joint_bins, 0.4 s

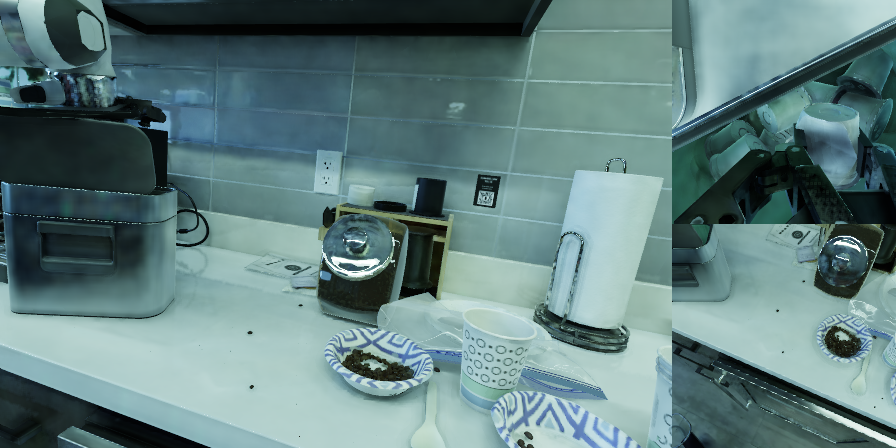R joints 17 20 21 -101 -13 129 -149, 568 386 174, 16 6 -99, 20 -98 -3, 36. Camera 258 -278 300, 84 51 -18, 54 -84 10

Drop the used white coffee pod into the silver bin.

128 128 128 128 127 128 129 0
